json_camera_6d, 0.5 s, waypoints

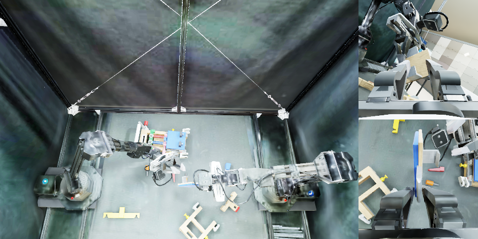R 90 272 1022, -63 32 71, -6 -93 37, 11. L 6 213 1024, 74 38 -56, -66 22 -72, 28. Camera 1236, 3 -44 -90
{"right": {"position": [0.090, 0.272, 1.022], "rotation": [-0.773, -0.189, -0.605, -0.059, -0.929, 0.366], "gripper": 0.011}, "left": {"position": [0.006, 0.213, 1.024], "rotation": [0.147, -0.900, -0.409, -0.661, 0.219, -0.718], "gripper": 0.028}}

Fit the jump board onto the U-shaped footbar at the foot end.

{"right": {"position": [0.089, 0.264, 1.028], "rotation": [-0.722, -0.419, -0.550, 0.097, -0.849, 0.519], "gripper": 0.000}, "left": {"position": [-0.010, 0.211, 1.026], "rotation": [-0.103, -0.826, -0.555, -0.458, 0.534, -0.710], "gripper": 0.027}}
